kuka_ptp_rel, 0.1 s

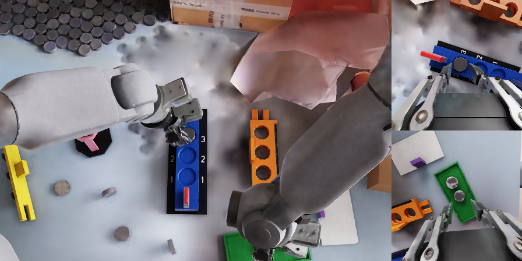R joints -130 -74 68 134 -42 32 -39, 165 -120 60, -9 -13 -99, -91 41 3, 48. L joints 134 74 -70 -92 -83 20 19, 454 -2 55, 2 -34 -94, -100 -8 0, 42. Camera 118 44 1002, 34 -7 -94, -20 -98 0

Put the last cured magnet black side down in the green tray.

R: PTP_REL {A1 3.11, A2 8.71, A3 -1.47, A4 0.78, A5 -10.97, A6 3.94, A7 10.50}
R: GRIP(54.0)
L: PTP_REL {A1 -0.05, A2 0.06, A3 -0.05, A4 -0.05, A5 -0.25, A6 0.25, A7 -0.27}
L: GRIP(0.0)
